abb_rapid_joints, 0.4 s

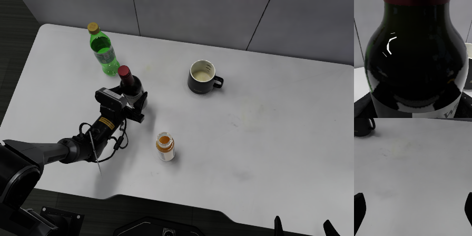R joints 4 2 -24 0 58 -5, 119 -301 226, 86 7 -51, 10 -100 2, 99. L joints -22 105 -32 -2 -56 1, 410 160 138, 91 -32 -25, -33 -95 0, 61. Camera 99 -23 864, 33 6 -94, 17 -98 0
T_ROB_R: MoveAbsJ [4.0,1.9,-23.6,0.2,57.9,-4.5], vmax, fine, tool0;
T_ROB_R: g_MoveTo 99.2;
T_ROB_L: MoveAbsJ [-21.8,104.9,-31.6,-1.5,-55.8,0.8], vmax, fine, tool0;
T_ROB_L: g_MoveTo 61.1;

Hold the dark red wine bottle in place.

T_ROB_R: g_MoveTo 51.7;
T_ROB_L: MoveAbsJ [-25.7,104.6,-39.7,0.2,-48.1,2.6], vmax, fine, tool0;
T_ROB_L: g_MoveTo 19.9;
